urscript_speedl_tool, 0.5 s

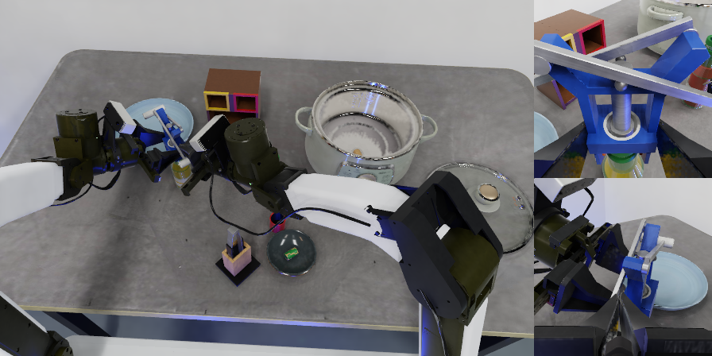R -146 545 456, -80 30 51, 54 0 84, 0. L -182 588 502, 74 40 55, 59 1 -81, 46. Camera 726, 1 81 58, 100 -1 0

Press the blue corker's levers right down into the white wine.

speedl(in_tool([0.004, -0.002, 0.000, 0.01, 0.02, -0.01]), a=5) # right
rq_move(255) # right
speedl(in_tool([-0.001, 0.000, 0.000, 0.00, 0.00, 0.00]), a=5) # left
rq_move(255) # left
